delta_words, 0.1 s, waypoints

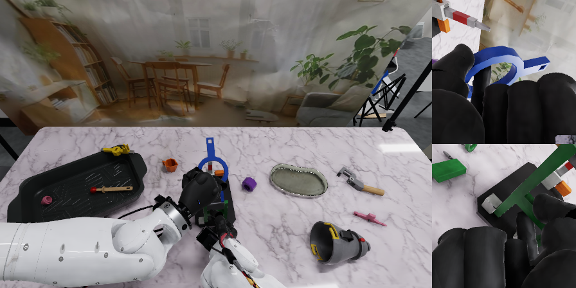R 1 647 320, -22 -5 97, 0 -100 -5, 12, tips -11 -137 183, 2 -158 189, -24 -135 99, -2 -129 88, 10 -129 84. L -28 542 359, 6 76 65, 64 -52 56, 10, tips -7 147 193, 3 156 181, -23 135 90, -9 132 79, 7 126 76. Camera 705, 0 73 68, 100 -1 0

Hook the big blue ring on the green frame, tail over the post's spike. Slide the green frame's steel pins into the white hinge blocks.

R away 1 tipaway 0 close 12t500500500i500500500 L right 1 down 8 near 1 tipaway 0 close 10t500500500i500500500
